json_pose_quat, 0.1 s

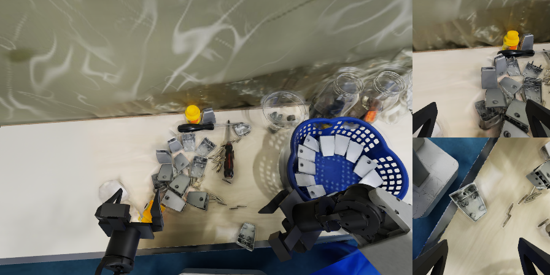R 386 -78 106, -9 50 -86, 81 54 23, 70. L 443 240 144, 93 -3 -36, -3 -100 0, 89. Camera 355 65 677, 41 3 -91, 2 -100 -2
{"right": {"position": [0.386, -0.078, 0.106], "rotation": [0.156, -0.429, -0.865, -0.210], "gripper": 0.070}, "left": {"position": [0.443, 0.240, 0.144], "rotation": [0.007, 0.826, -0.012, 0.564], "gripper": 0.089}}

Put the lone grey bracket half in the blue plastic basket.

{"right": {"position": [0.384, -0.052, 0.099], "rotation": [0.165, -0.324, -0.922, -0.133], "gripper": 0.069}}
